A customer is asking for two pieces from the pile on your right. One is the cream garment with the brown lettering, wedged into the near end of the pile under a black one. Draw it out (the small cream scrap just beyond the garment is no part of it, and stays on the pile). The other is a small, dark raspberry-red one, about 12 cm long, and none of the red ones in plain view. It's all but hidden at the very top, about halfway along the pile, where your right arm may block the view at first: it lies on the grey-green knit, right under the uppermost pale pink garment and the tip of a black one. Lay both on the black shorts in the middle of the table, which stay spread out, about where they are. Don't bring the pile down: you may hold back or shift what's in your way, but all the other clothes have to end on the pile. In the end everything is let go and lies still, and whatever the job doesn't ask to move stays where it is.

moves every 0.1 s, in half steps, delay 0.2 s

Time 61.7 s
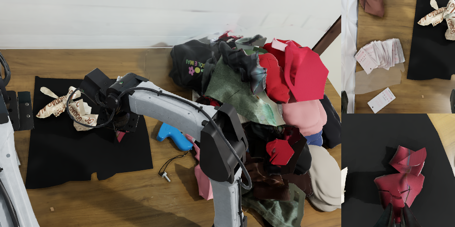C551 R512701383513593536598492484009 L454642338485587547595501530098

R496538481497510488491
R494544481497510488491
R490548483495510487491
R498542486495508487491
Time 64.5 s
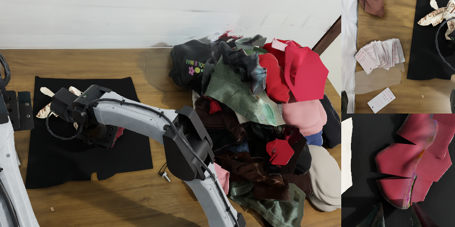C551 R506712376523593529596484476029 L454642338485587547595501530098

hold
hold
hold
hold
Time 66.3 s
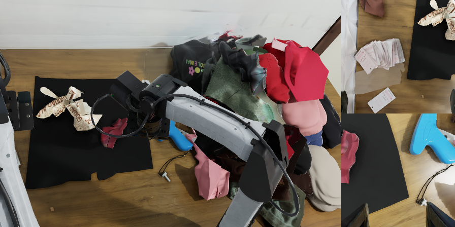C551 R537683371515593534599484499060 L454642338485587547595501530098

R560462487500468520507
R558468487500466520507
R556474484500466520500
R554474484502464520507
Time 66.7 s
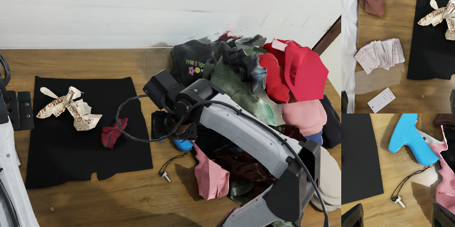C551 R553679368509594532599487511070 L454642338485587547595501530098

R554476484502462520507
R554476484502462518500
R552476486504462519507
R544478485502462516507
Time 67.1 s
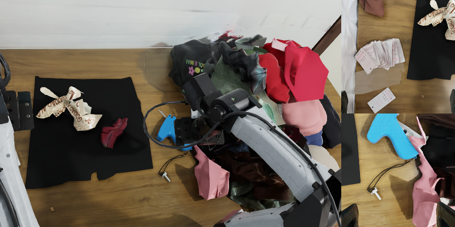C551 R566677366503595531598490519077 L454642338485587547595501530098

R536482482502462516500
R524484485502464516500
R505486489504470515500
R499484492506472515505
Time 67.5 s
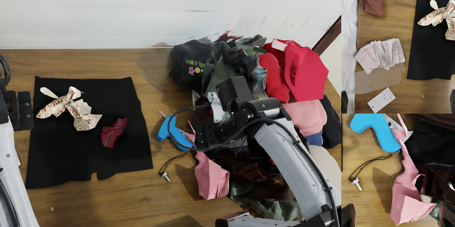C551 R578676364498596528595493529083 L454642338485587547595501530098

R497484494506476515505
R499484494508478515500
R499484494508482515500
R495484495508482515500
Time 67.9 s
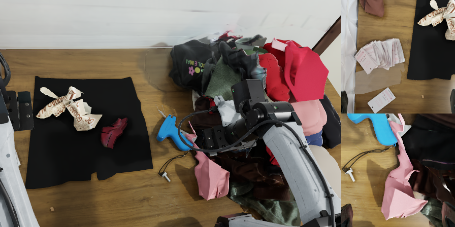C551 R582676363495596527593495536087 L454642338485587547595501530098

R492482497508484515500
R494482497509484513500
R492482499511484513500
R488482501511486513500
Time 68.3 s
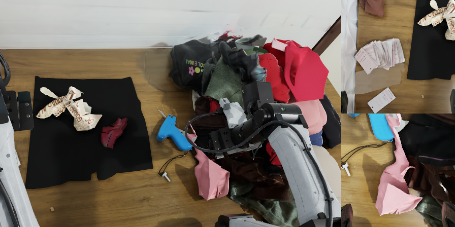C551 R585676362493597525592496539087 L454642338485587547595501530098

R481480504512488514500
R477482503512490514500
R477482505512492514500
R479482506512492514500
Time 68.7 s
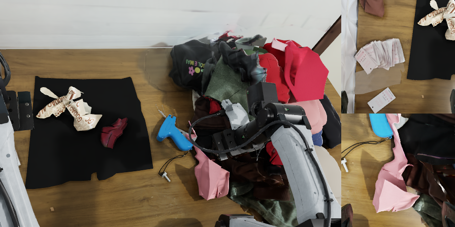C551 R585676361493597525591496541087 L454642338485587547595501530098

R479482506512494514500
R481484506511494511500
R487490507507496509500
R491496507504498504500
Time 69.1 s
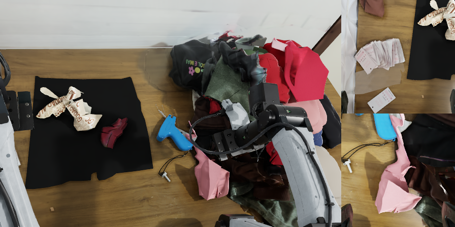C551 R584674361488595528590499543087 L454642338485587547595501530098

R495498505
R500500504
hold
hold
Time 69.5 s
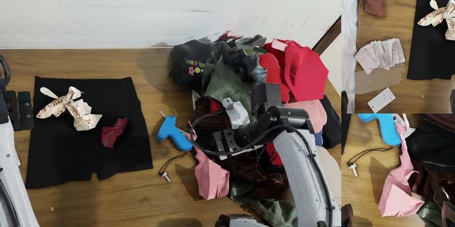C551 R583673362486595529590500544087 L454642338485587547595501530098

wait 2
R496524498491504489500
R493544495484506480500
R489566493477510469500
R495572491476514463500
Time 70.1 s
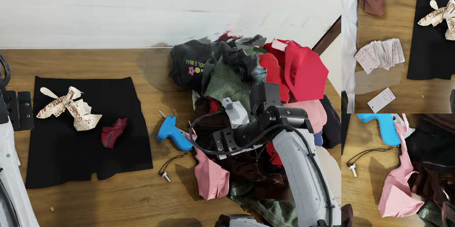C551 R581676362488596526589499545087 L454642338485587547595501530098

R504548496487516470500
R510542499491516473500
R510536499493516473500
R504540496489512473500
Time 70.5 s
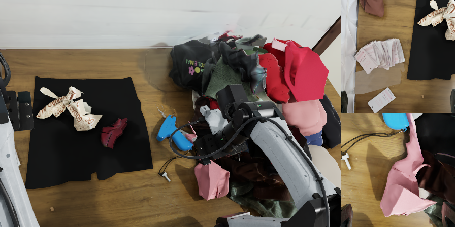C551 R579686360502599515590492543087 L454642338485587547595501530098

R506532497491510477500
R508524497494510481500
R510518497496508481500
R509520495494506483500
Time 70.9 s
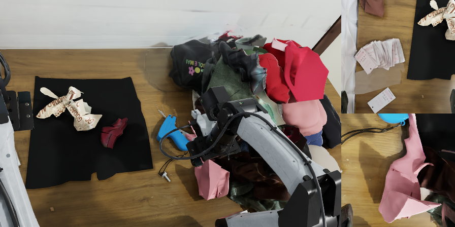C551 R578692360512599509590485540087 L454642338485587547595501530098

R507520495494506483500
R509520493494506483500
R507518493494506483500
R509516493494504483500
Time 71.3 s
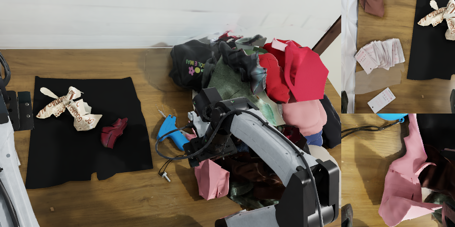C551 R577695360516598506590483539087 L454642338485587547595501530098

R511510493496504485500
R511504495497502488500
R511500495499502490500
R511500495499500490500
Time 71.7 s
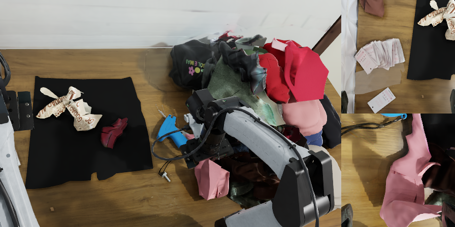C551 R577697360520598503590480538087 L454642338485587547595501530098

R511500495499500492500
R511500495499500492500
R511500493499500492500
R507500493499500494500
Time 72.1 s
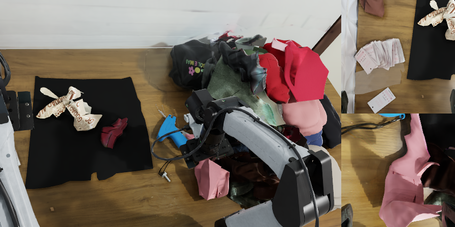C551 R577697360521598504590479538087 L454642338485587547595501530098

R507502493
R505500493
R505500495
R502500496
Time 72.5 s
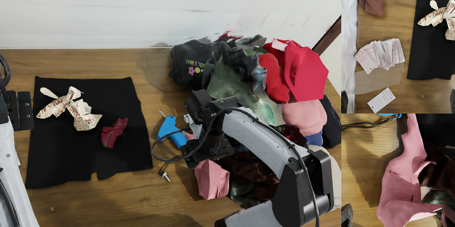C551 R578697360524597504589477538087 L454642338485587547595501530098

hold
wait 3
R506522503
R512544503
R515558508
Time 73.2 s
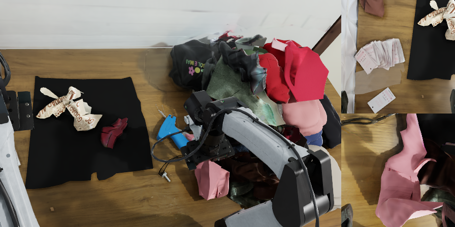C551 R579699358525597502589476539087 L454642338485587547595501530098

R512556518
R505544525507498505500
R501536526509498505500
R499530526509496505500
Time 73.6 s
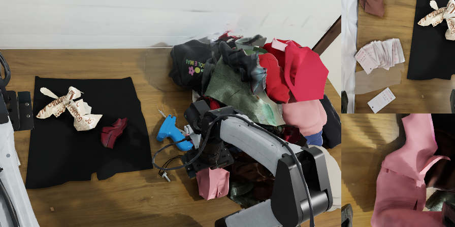C551 R582707357526597499589477538087 L454642338485587547595501530098

R499526524507496505500
R499518522506496503500
R500516520506498503500
R500516516506498503500
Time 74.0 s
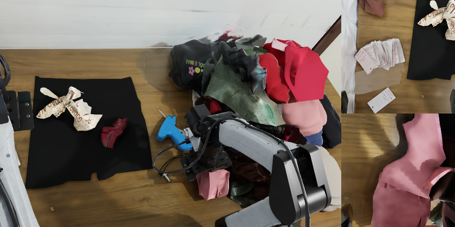C551 R583711358525597501589477538087 L454642338485587547595501530098

R502520514
R502520514
R500516516
R498508516
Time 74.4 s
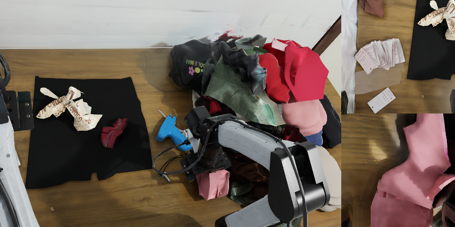C551 R583714358525597501590477538087 L454642338485587547595501530098

R498504516
R498502514504498502460
R499502512504498502460
R499502512504498502460
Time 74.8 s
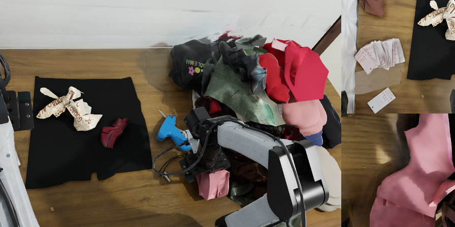C551 R583714359525597501589477538062 L454642338485587547595501530098

R497502512504498502460
R497502512504498502460
R497502510504500502460
R497502510504500500460
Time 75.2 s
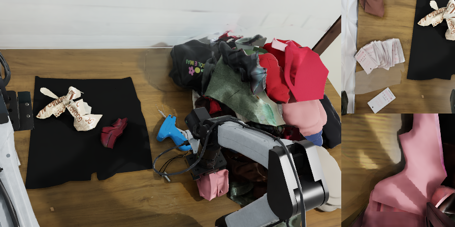C551 R583714358524597501589477539054 L454642338485587547595501530098

R497500510
R497500510
R497500510
R497500510
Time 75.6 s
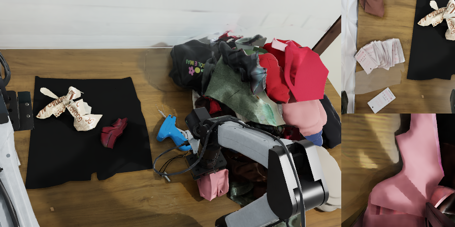C551 R583714358524597501589477539052 L454642338485587547595501530098

R497500510
R497500510
R497500510
R497500510
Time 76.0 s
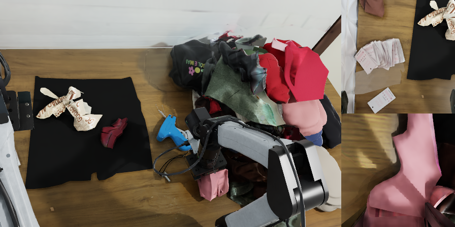C551 R584714358525597501589477539051 L454642338485587547595501530098

R497500510
R497500510
R497500510
R497500510
R493480509
R491458509
R489438509
R487422509
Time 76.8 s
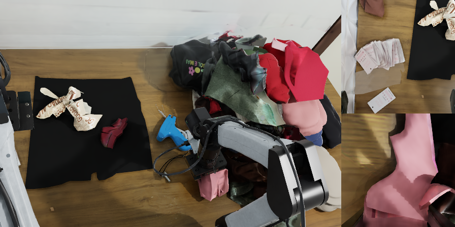C551 R584714359525597501589477539050 L454642338485587547595501530098

R489406505509500507460
R493396493511500509460
R495386489514498514460
R497380490518498518460
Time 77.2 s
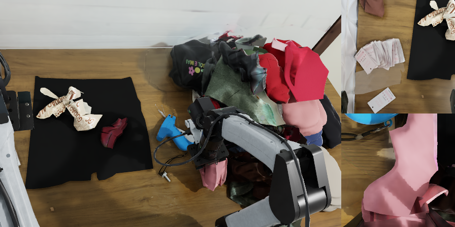C551 R581701365520597511590477537045 L454642338485587547595501530098

R497380492520496520490
R497380494520494522490
R495388493518494520490
R493394493518492520490
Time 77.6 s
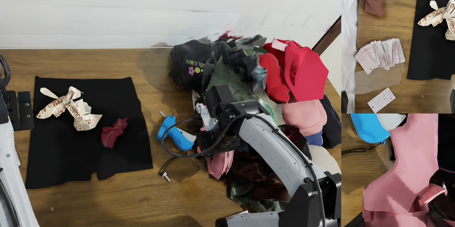C551 R580683368511596526592481534044 L454642338485587547595501530098

R494428485510494515490
R494458479503494510490
R495478477497496506490
R494484479498496504490
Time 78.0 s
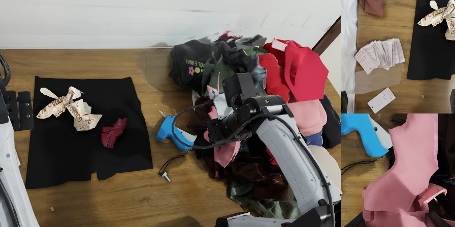C551 R580674369505594533593484534044 L454642338485587547595501530098

R496482483
R496482483
R495482487
R497484492
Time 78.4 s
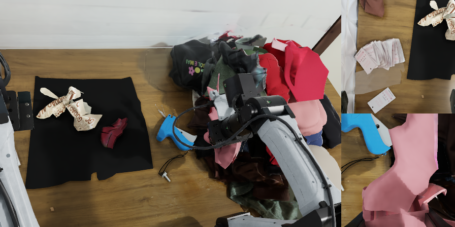C551 R580674368504595531592484535044 L454642338485587547595501530098

R498492496
hold
hold
hold
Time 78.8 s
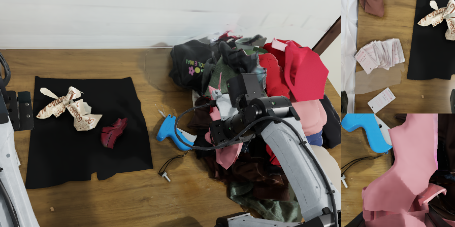C551 R580672367503595532592485535044 L454642338485587547595501530098

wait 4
R505472511505494505490
R510444519511488511490
R515412530518480516490
R516396534520472518490
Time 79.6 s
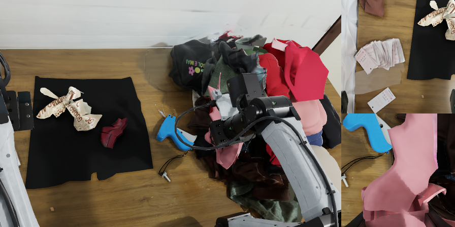C551 R581667369499593536592487536044 L454642338485587547595501530098

R522402537518466520490
R525412541516462520490
R535446544507466513490
R537468547497468508490
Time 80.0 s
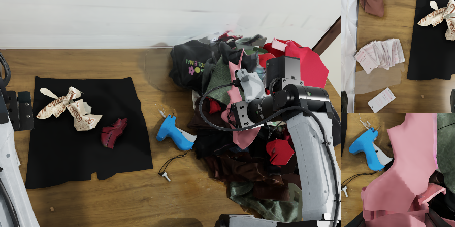C551 R588651375489588547591490541044 L454642338485587547595501530098

R530486540493474505490
R536494540491478505490
R542498537492482503490
R542498537494484503490
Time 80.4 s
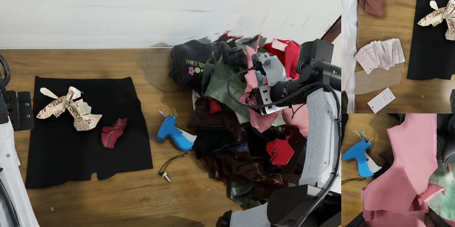C551 R598645385483588544587492549043 L454642338485587547595501530098

R546500540494484503490
R547500542492486503490
R544500539492488503490
R546510540490488503490
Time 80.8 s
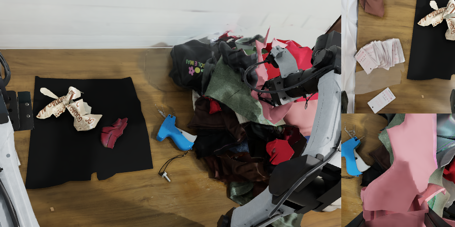C551 R607644391483589542585492552043 L454642338485587547595501530098

R542518535487488505490
R529520524487490505490
R513536512481492504490
R498546500476494501490
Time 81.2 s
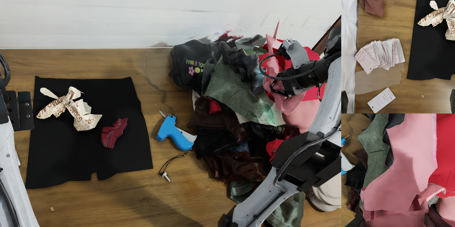C551 R617645400484590540583491554043 L454642338485587547595501530098

R498544498476496501490
R498548498476498499490
R494546497478496499490
R493542495480496500490
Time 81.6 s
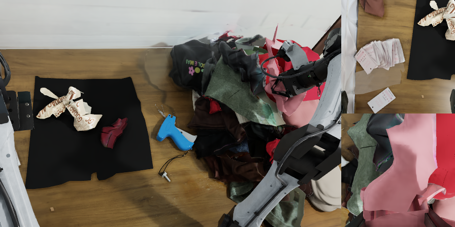C551 R618650401485593534583493555043 L454642338485587547595501530098

R491538493482498500490
R491538491482498502490
R491542491484498502490
R491544491484498502490
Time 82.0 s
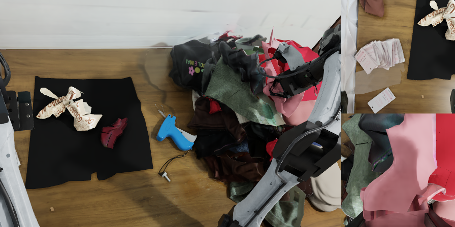C551 R618652401487594532583492556043 L454642338485587547595501530098

R491544493484498502490
R492530499490498501490
R492522501494500501490
R492522501494500501490
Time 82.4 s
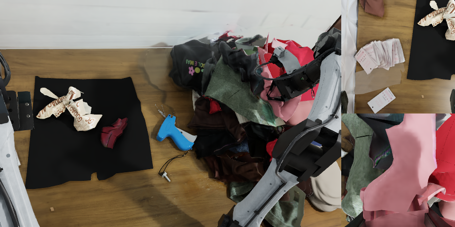C551 R618655400487596527582495556043 L454642338485587547595501530098

R492518499494498501490
R490516499494498501490
R490516499494498503490
R490516499494500503490
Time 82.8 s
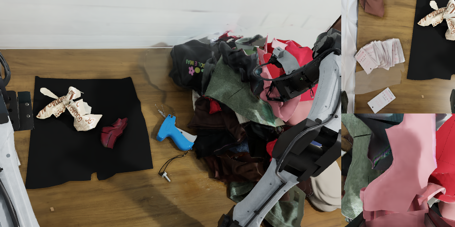C551 R618656400488596526582495557043 L454642338485587547595501530098

R490514497496500504490
R492512497
R492508497
R492506499
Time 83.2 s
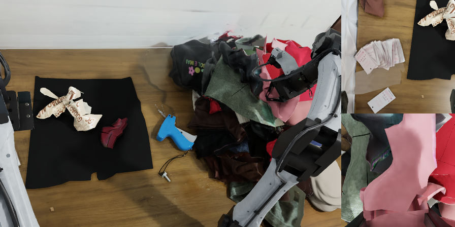C551 R618657400488596526582494557043 L454642338485587547595501530098

R492506499
R488496497502500504490
R487486494506502503490
R479486491506502503490
R475486491506502503490
R471488491
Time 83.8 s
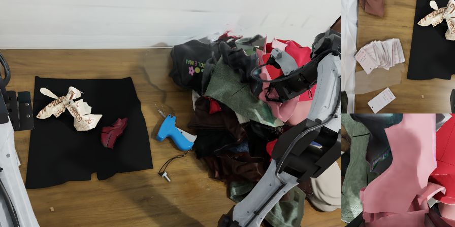C551 R618657400490596528583492556043 L454642338485587547595501530098

R473494491502502502490
R475502491498504502490
R477504491498504502490
R479504491498504504490
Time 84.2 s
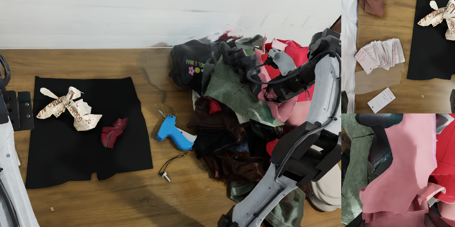C551 R617657400494595529583488555043 L454642338485587547595501530098

R481502492497502508490
R481502492497500510540
R481502492497500510540
R481500492497500510534
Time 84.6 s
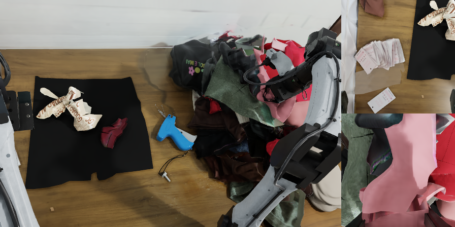C551 R616657400496595529584487553049 L454642338485587547595501530098

R497496494
R503494492
R505494495
R507494495
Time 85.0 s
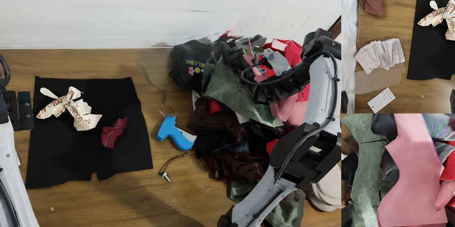C551 R613658399491596528584492554083 L454642338485587547595501530098

R507494495
R504494496
R502494496
R504494498
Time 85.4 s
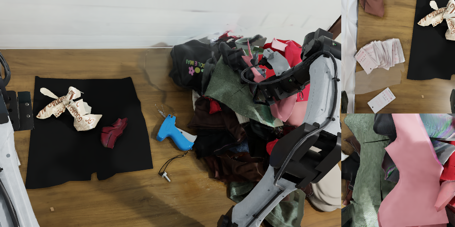C551 R613658399491596528584492554083 L454642338485587547595501530098

R504496498
R504496500
R504496502
R504496502
